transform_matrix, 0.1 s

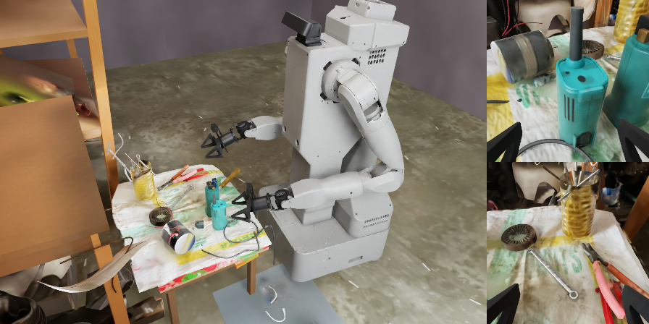R 443 -251 203, 93 -2 -37, -2 -100 -1, 87. L 419 78 107, 90 -34 -26, -36 -93 -1, 84. Camera 821 1257 1197, -29 -77 -56, -94 35 0
right matrix: 0.370 -0.024 0.929 0.443 -0.022 -1.000 -0.017 -0.251 0.929 -0.014 -0.371 0.203; gripper: 0.087
left matrix: 0.244 -0.357 0.902 0.419 -0.103 -0.934 -0.342 0.078 0.964 -0.009 -0.265 0.107; gripper: 0.084

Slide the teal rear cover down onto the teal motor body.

left matrix: 0.243 -0.363 0.899 0.419 -0.097 -0.932 -0.350 0.071 0.965 -0.002 -0.262 0.103
